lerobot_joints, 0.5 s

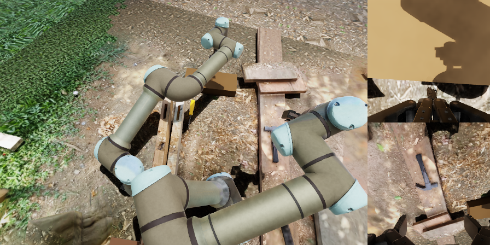R joints 45 -127 110 -95 -70 -41, 376 -303 431, 49 1 -87, -2 100 0, 87. L joints 76 -25 24 -89 -95 -28, 877 154 89, -3 -7 -100, -27 96 -6, 0. Camera -155 -88 1074, 47 23 -85, 43 -90 0
{"right_j1.pos": 45.5, "right_j2.pos": -127.2, "right_j3.pos": 109.5, "right_j4.pos": -94.7, "right_j5.pos": -69.7, "right_j6.pos": -41.2, "right_grip.pos": 100, "left_j1.pos": 76.5, "left_j2.pos": -25.1, "left_j3.pos": 24.4, "left_j4.pos": -89.3, "left_j5.pos": -94.6, "left_j6.pos": -28.5, "left_grip.pos": 0}

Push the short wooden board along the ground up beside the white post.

{"right_j1.pos": 45.5, "right_j2.pos": -127.2, "right_j3.pos": 109.5, "right_j4.pos": -94.7, "right_j5.pos": -69.7, "right_j6.pos": -41.2, "right_grip.pos": 100, "left_j1.pos": 76.4, "left_j2.pos": -24.9, "left_j3.pos": 26.7, "left_j4.pos": -91.9, "left_j5.pos": -94.6, "left_j6.pos": -28.4, "left_grip.pos": 0}
